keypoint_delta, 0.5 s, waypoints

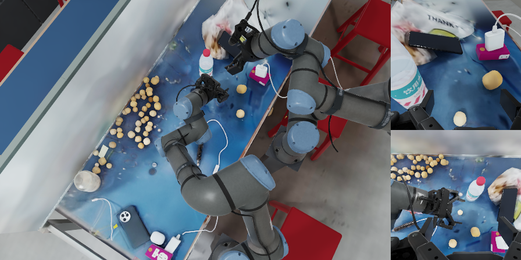R 115 997 533, -40 88 24, 49 -1 87, 87. L 87 1297 568, 51 61 61, 78 -2 -63, 88. Camera 1413, -2 96 26, 100 2 0

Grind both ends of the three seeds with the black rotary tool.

L581547513512494475533491498
